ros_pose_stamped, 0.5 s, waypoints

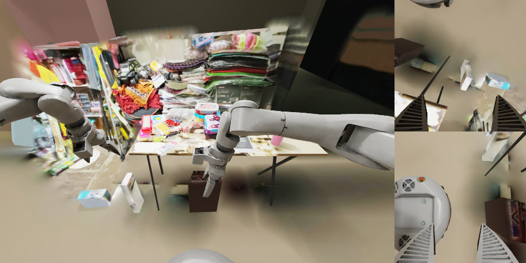R 421 -14 110, 1 21 -98, 100 -2 0, 78. L 524 460 179, 24 9 -97, -34 94 0, 119. Base. Camera 54 26 683, 80 0 -60, 0 -100 1
right_pose: {position: {x: 0.4214, y: -0.0135, z: 0.1104}, orientation: {x: -0.710, y: -0.696, z: -0.076, w: 0.073}}
right_gripper: {position: 0.0784}
left_pose: {position: {x: 0.5240, y: 0.4599, z: 0.1787}, orientation: {x: -0.173, y: 0.976, z: 0.021, w: 0.128}}
left_gripper: {position: 0.1190}
base: {forward: 0.0000, left: 0.0000, turn_left: 0.000}

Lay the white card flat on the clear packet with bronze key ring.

right_pose: {position: {x: 0.4225, y: -0.0145, z: 0.1103}, orientation: {x: -0.711, y: -0.696, z: -0.073, w: 0.074}}
right_gripper: {position: 0.0798}
left_pose: {position: {x: 0.5234, y: 0.4598, z: 0.1788}, orientation: {x: -0.173, y: 0.977, z: 0.022, w: 0.124}}
base: {forward: 0.0244, left: -0.0026, turn_left: -0.005}
